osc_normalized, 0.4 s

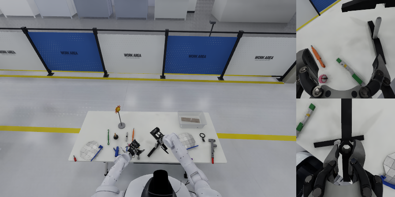R 521 -42 164, 44 36 -82, 67 -74 4, 30. L 481 129 128, 78 -56 -28, -62 -74 -24, 119. Camera -101 44 1323, 70 2 -71, 3 -100 0

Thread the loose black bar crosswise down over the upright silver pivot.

[-0.069, 0.098, -0.116, -0.016, 0.159, 0.187, 1.00, 0.000, 0.000, 0.000, 0.000, 0.000, 0.000, -1.00]
